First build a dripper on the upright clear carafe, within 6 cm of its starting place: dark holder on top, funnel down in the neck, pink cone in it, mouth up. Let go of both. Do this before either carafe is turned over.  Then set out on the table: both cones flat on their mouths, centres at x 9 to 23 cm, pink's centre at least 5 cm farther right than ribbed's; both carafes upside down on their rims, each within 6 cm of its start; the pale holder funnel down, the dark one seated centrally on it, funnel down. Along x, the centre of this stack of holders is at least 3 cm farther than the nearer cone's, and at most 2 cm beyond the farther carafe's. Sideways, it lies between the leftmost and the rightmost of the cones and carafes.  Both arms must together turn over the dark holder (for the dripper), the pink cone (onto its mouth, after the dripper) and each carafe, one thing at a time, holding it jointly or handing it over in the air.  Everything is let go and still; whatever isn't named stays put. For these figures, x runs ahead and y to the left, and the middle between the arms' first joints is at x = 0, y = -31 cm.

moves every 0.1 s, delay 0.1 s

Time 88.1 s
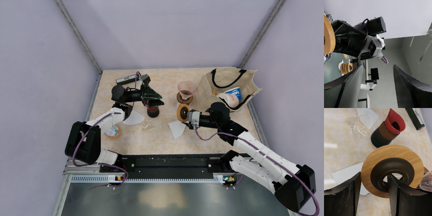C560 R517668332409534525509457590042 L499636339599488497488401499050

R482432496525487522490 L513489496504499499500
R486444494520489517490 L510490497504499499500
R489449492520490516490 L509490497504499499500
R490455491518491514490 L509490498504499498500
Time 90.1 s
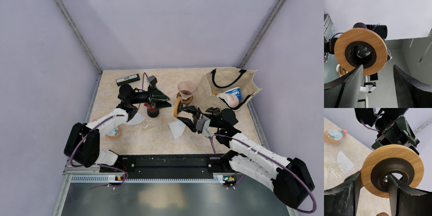C560 R508645328401492508512427567042 L507636336599489497489401500050

R499492497503499502490 L502489497505500498500
R500492498503499502490 L502489497505500498500
R500492498503499502490 L502489497505500498500
R500492498503499502490 L502489497505500498500
R500492498503499502490 L502489497505500498500
R500492498503499502490 L501490497505500498500
R500493498502499502490 L500493498504500499500
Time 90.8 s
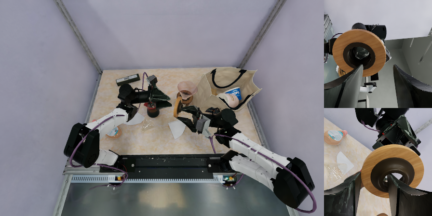C560 R508644327401492508511426567042 L507634335599488496488401498050

R499494498 L500497500
R499494498
R499495498
R500495499
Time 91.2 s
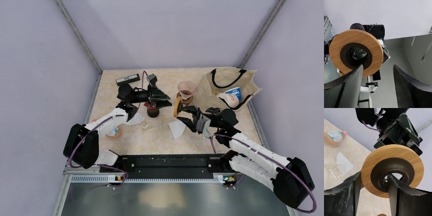C560 R508644327401491508512426566042 L507633335599487496487401496050

R500495499
R500495499
R500495499
R500495499
R500495499
R499497499
R499497499
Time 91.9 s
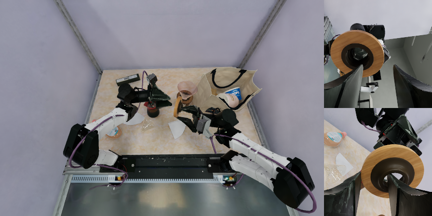C560 R508643327401490507512426566042 L507633335599487496487401495050

R500498500
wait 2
L503501499499500499500
L505501497
L507501496499499498500
L508501495499498497500
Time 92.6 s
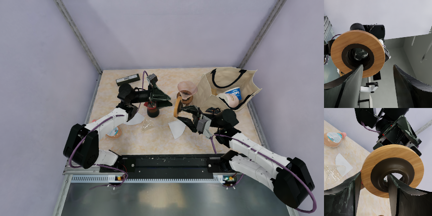C560 R508643327401490507512426566042 L508633335599487496487401495050

L508501495499497497500
L507502495498497497500
L507504496498497497500
L507505496498497498500
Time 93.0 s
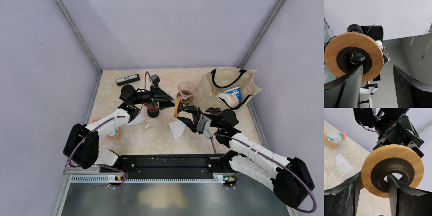C560 R508643327401490507512426566042 L511631333599485497485401495050

L507504496498498499500
L504505497
L504505497
L505505497
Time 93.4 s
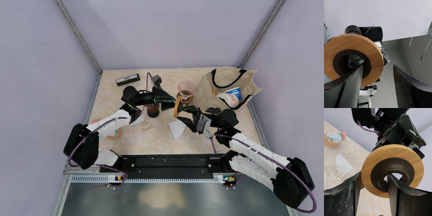C560 R508643327401490507512426566042 L513631332599484498483401495050

L508505496
L506505497
L503505499
L500504501
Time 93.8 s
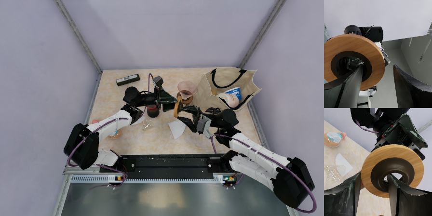C560 R508643327401490507512426566042 L515631331599484498484401496050

L500504501
L500504500
L500504500
L499504500
L499504500
L499504500
L500504500
L500504500
L499504500
L499504500
L499504500
L500504500
L500504500
L499504500
L499504500
L499504500
L500504499
L500504499
L500504499
L499504499
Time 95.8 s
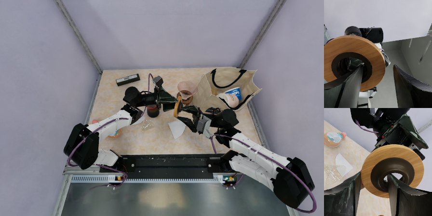C560 R508643327401490507512426566042 L515631331599484499484401496050

L499504499
L499504499
L499504499
L499504499
L499503499
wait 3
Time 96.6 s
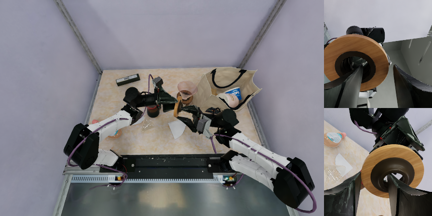C560 R508643327401490507512426566042 L515632331599484499484401497050

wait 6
L500499499501500499460
L500499499501500499460
L500499500501500499461
L501499499499501500467
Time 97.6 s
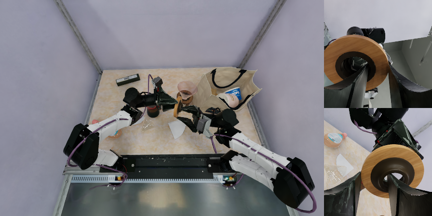C560 R508643327401490507512426567042 L515633332599484500484401495033

L500499499499501500467
L501499499499501500467
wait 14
R500500500501500500514
R500500500501500500508
R500500500501500500508
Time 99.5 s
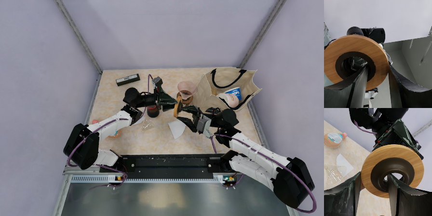C560 R508643327401490506512425565047 L515633332599484500484401496033

hold
R499503500496500499500
R500503500496500500500
R500503500496500500500
R505502499496500500500
R509502497496500500500
R516502493496500499500
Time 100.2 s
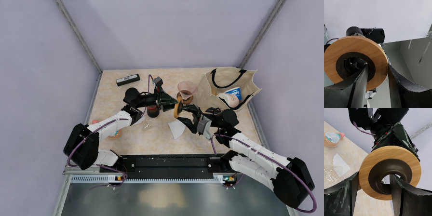C560 R508641326401489506512423562050 L516632331599483499483401497032

R522504490495500499500 L499502501
R529505487495500499500 L498504502
R533507486495501499500 L498506501
R531498488496504501500 L504514500501500504490
